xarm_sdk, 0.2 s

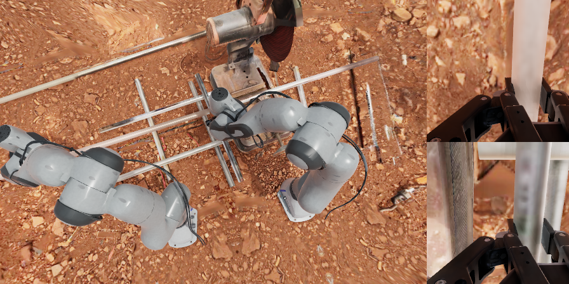R 414 19 76, -1 0 -100, -17 99 0, 28. L 360 809 164, -1 5 -100, 99 16 0, 28. Camera -36 133 1264, 29 -6 -96, -19 -98 0
right.set_servo_cartesian([414.0, 19.2, 75.8, 179.8, -0.3, -170.4])
right.set_gripper_position(276)
left.set_servo_cartesian([359.8, 808.8, 164.2, -179.8, -3.0, 99.1])
left.set_gripper_position(276)

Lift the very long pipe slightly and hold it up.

right.set_servo_cartesian([414.6, 20.0, 74.9, 180.2, 0.1, -170.4])
right.set_gripper_position(485)
left.set_servo_cartesian([359.9, 808.8, 164.0, -179.8, -3.0, 99.1])
left.set_gripper_position(0)
